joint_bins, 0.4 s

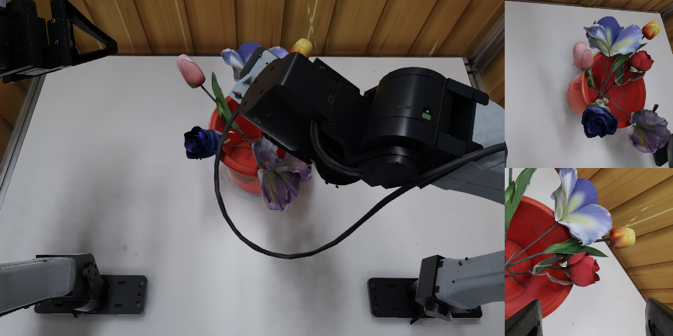R joints 70 81 91 -67 45 -4, 222 -54 325, 80 12 -59, 55 -56 63, 64. L joints 1 74 107 -88 32 -4, 243 224 387, 49 -53 -69, -23 -84 48, 98. Camera -81 6 719, 44 1 -90, 1 -100 0

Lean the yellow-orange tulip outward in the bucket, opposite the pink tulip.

105 145 148 117 106 177 168 128 128 128 128 128 128 255
